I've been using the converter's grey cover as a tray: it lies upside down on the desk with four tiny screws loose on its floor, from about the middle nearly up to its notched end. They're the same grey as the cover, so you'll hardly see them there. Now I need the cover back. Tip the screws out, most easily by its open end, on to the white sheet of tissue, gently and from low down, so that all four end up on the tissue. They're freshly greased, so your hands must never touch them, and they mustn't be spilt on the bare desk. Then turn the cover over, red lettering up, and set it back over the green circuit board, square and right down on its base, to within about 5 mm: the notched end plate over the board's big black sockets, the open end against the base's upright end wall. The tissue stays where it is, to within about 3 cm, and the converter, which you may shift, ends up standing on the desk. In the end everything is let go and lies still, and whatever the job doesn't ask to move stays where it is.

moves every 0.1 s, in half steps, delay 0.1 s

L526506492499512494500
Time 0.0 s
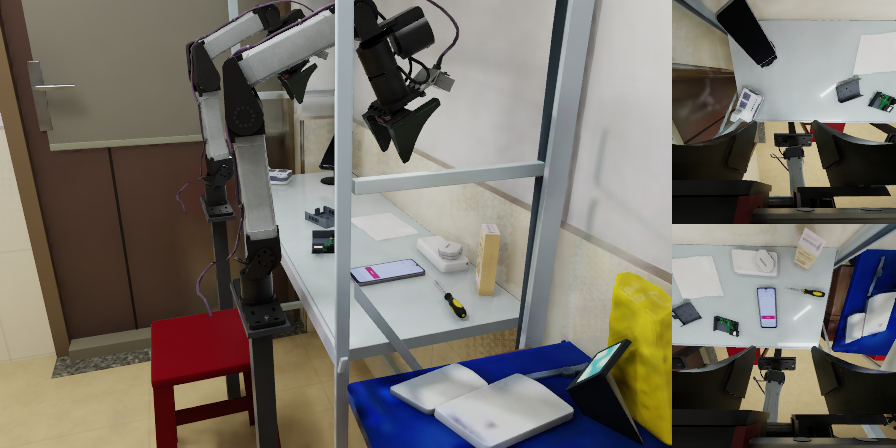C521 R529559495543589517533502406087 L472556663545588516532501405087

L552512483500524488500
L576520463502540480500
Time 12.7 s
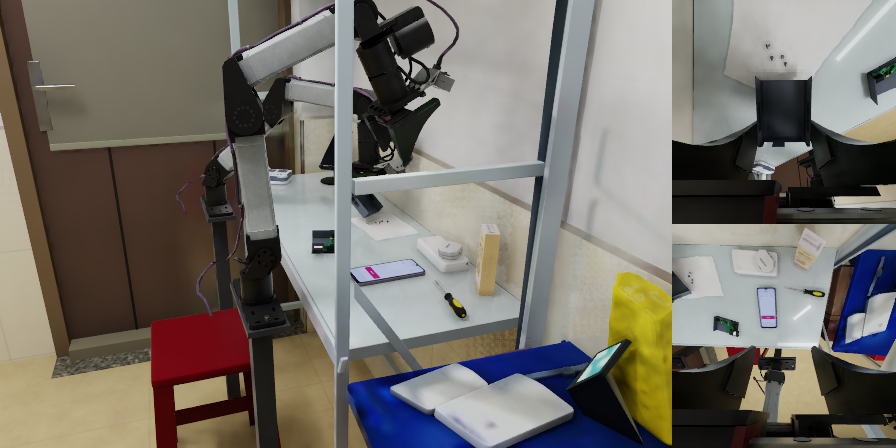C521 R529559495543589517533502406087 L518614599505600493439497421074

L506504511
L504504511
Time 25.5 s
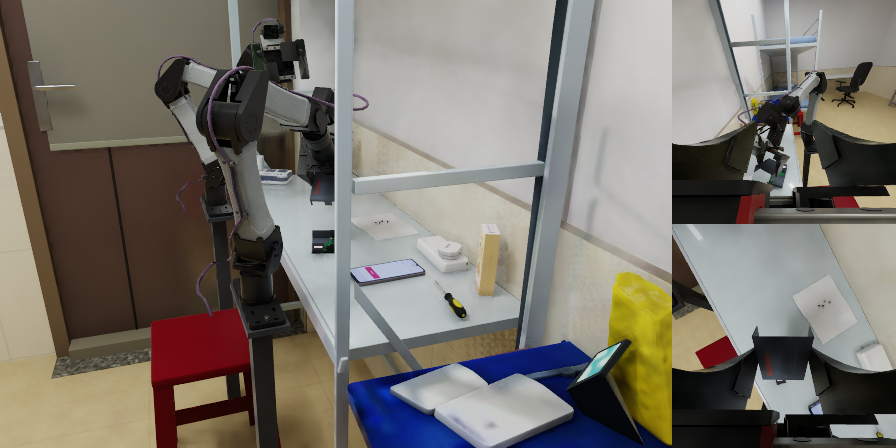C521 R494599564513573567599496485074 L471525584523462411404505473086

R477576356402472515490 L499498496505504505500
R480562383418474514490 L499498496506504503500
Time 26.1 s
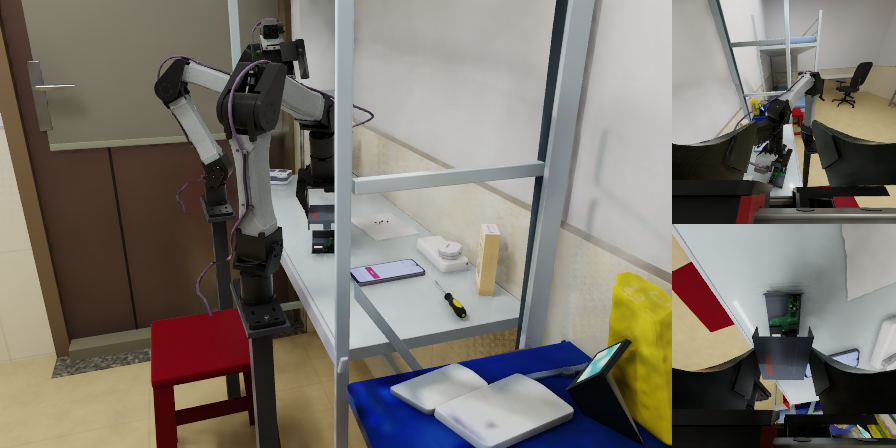C521 R492612548501596527600499500074 L471525584523462411404505473086

R492548497487498504490 L501498496505504505500
R491538494489498504490 L501500496503504505500
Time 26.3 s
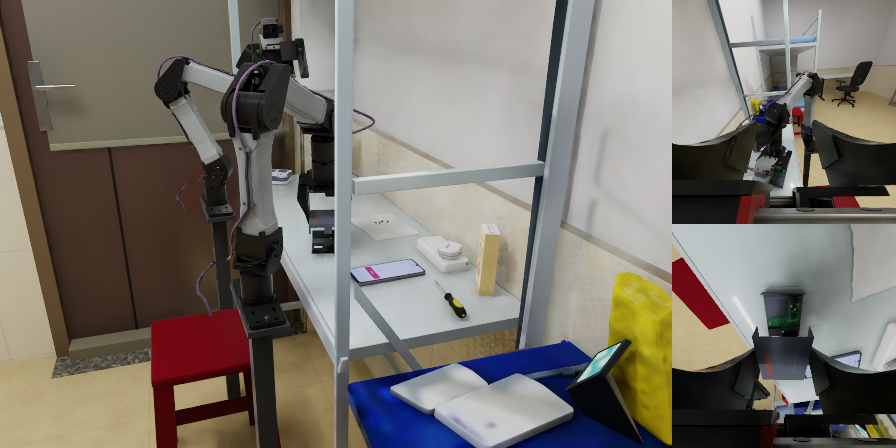C521 R493614549500597526600500500074 L471524584522462410404506473086

R488532490491498504490 L505506497503504507500
R496518499498498502490 L519524497501502516500
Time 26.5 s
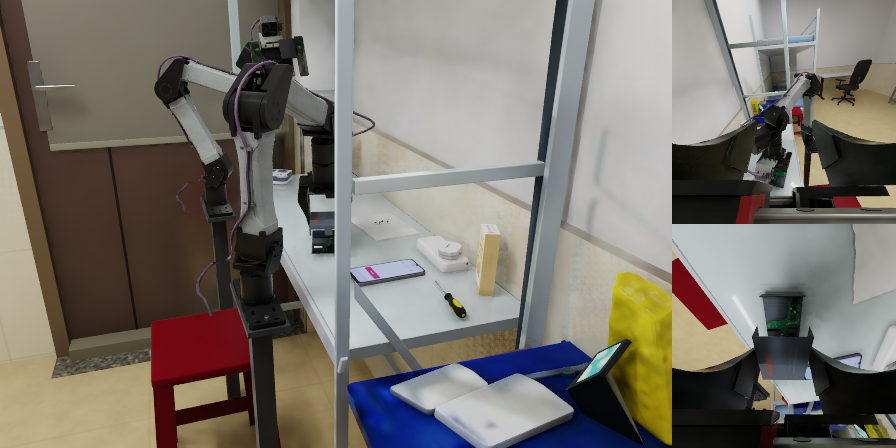C521 R493614549500597525600500500074 L471524584522463410404507474086

R502506513504498499490 L531538495502502525500
R502506511 L531536495502502525500
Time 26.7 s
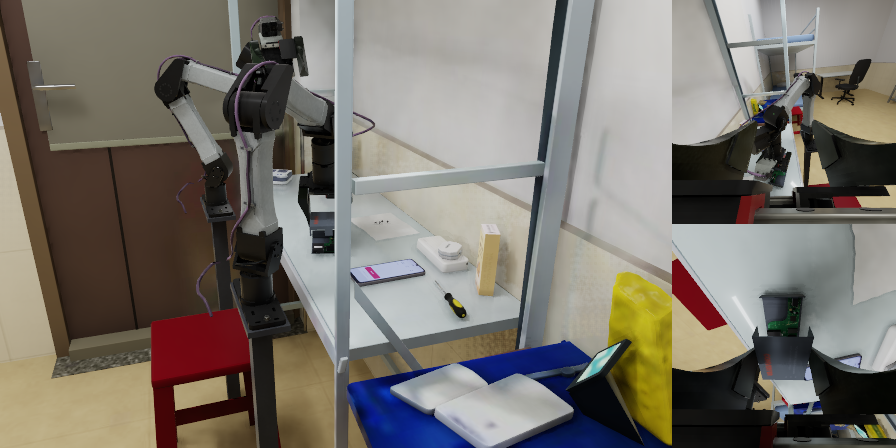C521 R493614550501596526600499500074 L471524584522463410404506474086

R501506506 L527534497502502523500
R498508502 L519526497501500516500
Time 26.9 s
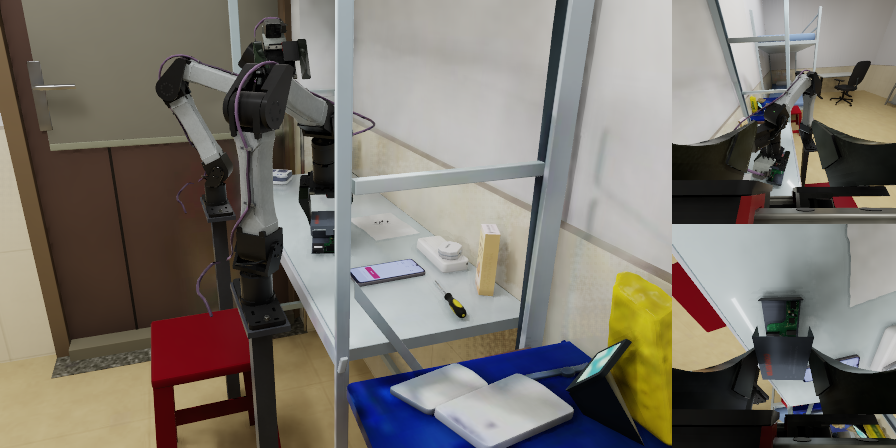C521 R494614551501596527600499500074 L473526584523464410403502474086

R496508501 L513522496500500512500
R496508501 L513520496500500510500
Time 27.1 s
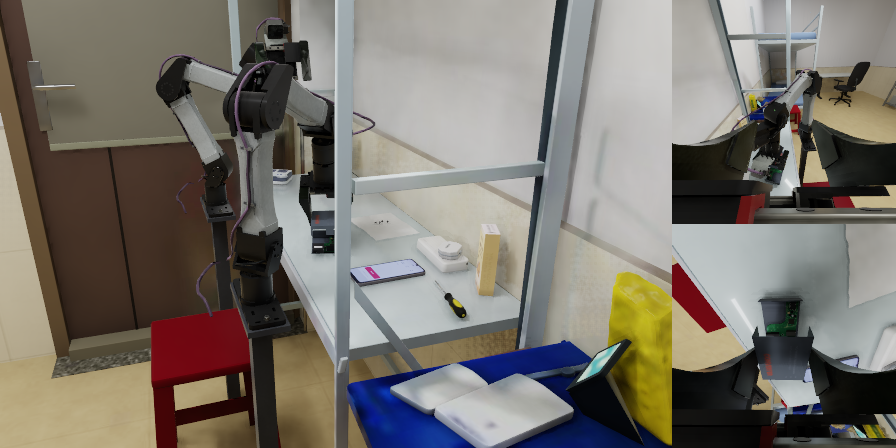C521 R494614551501596528600498500074 L473526584524465410403500474086

R496508499 L511518498501500508500
R496508499 L513518498501500508500
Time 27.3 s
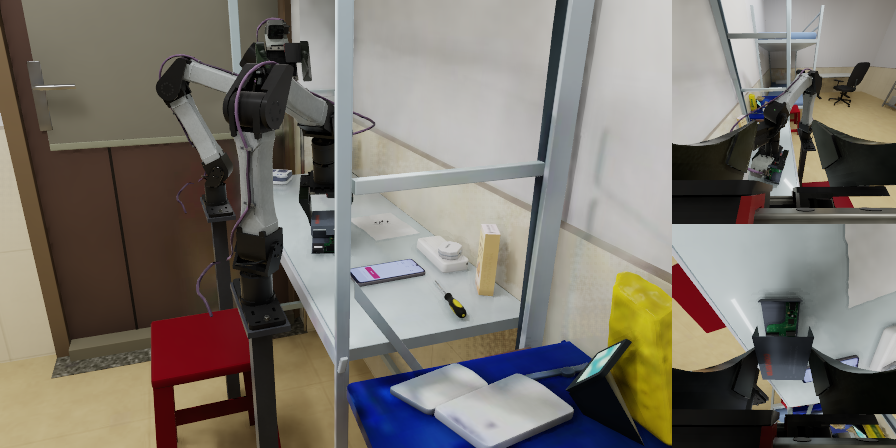C521 R494614551501596528600498500074 L473526584524465410403500474086

R496508499 L511518498501500508500
R496508499 L511518498501500508500
R496508499 L511518498501500508500
R496508499 L511518498501500508500
R496508499 L511518498501500508500
R496508497 L511516498501500508500
